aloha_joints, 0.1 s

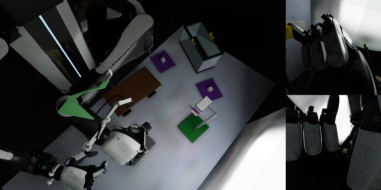R joints -76 -62 71 15 75 -12, 410 -165 87, -8 99 -12, -98 -10 -18, 44, tips 39 102 69, 40 34 75, 23 74 8, 39 72 -5, 53 72 -17. L joints -4 -116 79 64 94 17, 455 -17 260, -1 9 -100, 100 6 0, 16, tips 31 -94 70, 31 -51 72, 19 -74 9, 32 -73 -5, 47 -73 -20. Camera 541 -50 857, -27 23 -93, 65 76 0
[-0.078, -2.031, 1.379, 1.109, 1.634, 0.292, 0.17, 0.031, -0.094, 0.070, 0.031, -0.051, 0.072, 0.019, -0.074, 0.009, 0.032, -0.073, -0.005, 0.047, -0.073, -0.020, -1.327, -1.088, 1.248, 0.266, 1.317, -0.206, 0.46, 0.039, 0.102, 0.069, 0.040, 0.034, 0.075, 0.023, 0.074, 0.008, 0.039, 0.072, -0.005, 0.053, 0.072, -0.017]

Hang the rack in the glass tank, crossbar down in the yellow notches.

[-0.101, -2.031, 1.378, 1.119, 1.646, 0.297, 0.00, 0.031, -0.094, 0.070, 0.031, -0.051, 0.072, 0.019, -0.074, 0.009, 0.032, -0.073, -0.005, 0.047, -0.073, -0.020, -1.327, -1.088, 1.248, 0.266, 1.317, -0.206, 0.53, 0.039, 0.101, 0.069, 0.040, 0.035, 0.075, 0.023, 0.074, 0.008, 0.039, 0.072, -0.005, 0.053, 0.072, -0.017]
